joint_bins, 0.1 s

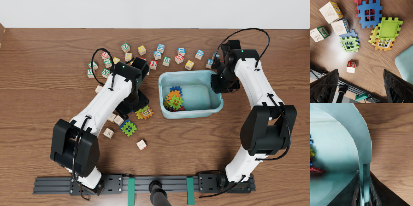R joints 1 112 91 -70 -1 -3, 364 -244 103, -1 1 -100, 6 -100 -1, 13. L joints -27 103 85 -79 6 -64, 264 104 128, -16 -3 -99, 62 -78 -7, 69. Camera 20 37 893, 35 -2 -94, -1 -100 2

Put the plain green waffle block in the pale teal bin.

128 128 128 128 128 128 15 137 149 162 112 134 136 178
